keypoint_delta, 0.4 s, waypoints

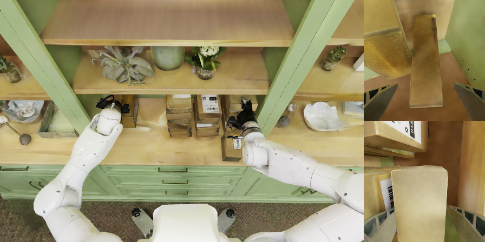R 266 820 619, -1 27 96, -1 -96 27, 60. L -341 905 701, -19 58 79, -94 -35 4, 75. Camera 1085, -1 84 54, 100 1 0

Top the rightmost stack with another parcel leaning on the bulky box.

R501502463501507497501499500 L500500500495498500504502500
